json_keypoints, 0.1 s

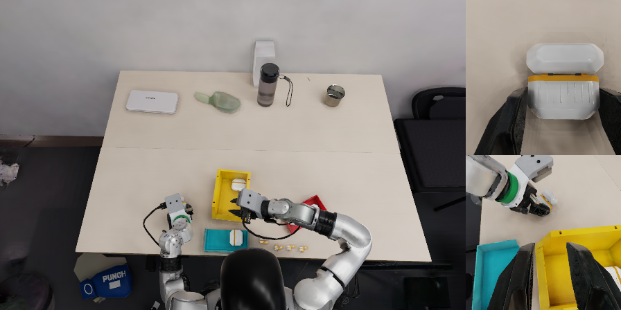R 271 27 165, 25 84 -49, 96 -28 0, 26. L 315 214 13, 64 20 -74, 29 -96 -1, 54. Camera 49 33 998, 43 -2 -90, -6 -100 -1
{"right": {"points": [241.7, -74.0, 223.7, 249.3, 33.0, 165.3, 293.3, 20.1, 165.3]}, "left": {"points": [239.1, 189.7, 102.0, 326.1, 178.4, 12.3, 304.8, 248.9, 12.9]}}

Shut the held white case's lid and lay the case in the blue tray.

{"right": {"points": [238.3, -66.8, 218.3, 259.8, 38.9, 164.9, 278.9, 33.0, 164.5]}, "left": {"points": [238.4, 190.7, 101.6, 323.3, 184.8, 11.7, 305.7, 243.0, 11.8]}}
